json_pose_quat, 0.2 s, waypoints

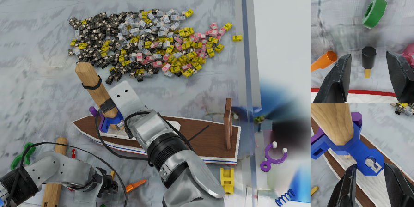R 366 42 103, 54 46 -70, 65 -76 0, 30. L 225 111 3, 17 -1 -99, 5 100 0, 39. Camera 0 -198 717, 53 25 -81, 14 -97 -21
{"right": {"position": [0.366, 0.042, 0.103], "rotation": [0.134, -0.867, -0.317, -0.360], "gripper": 0.030}, "left": {"position": [0.225, 0.111, 0.003], "rotation": [0.084, 0.023, 0.996, -0.001], "gripper": 0.039}}

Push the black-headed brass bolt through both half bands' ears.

{"right": {"rotation": [0.135, -0.867, -0.317, -0.360], "gripper": 0.000}, "left": {"position": [0.226, 0.109, 0.004], "rotation": [0.087, 0.027, 0.996, -0.001], "gripper": 0.035}}
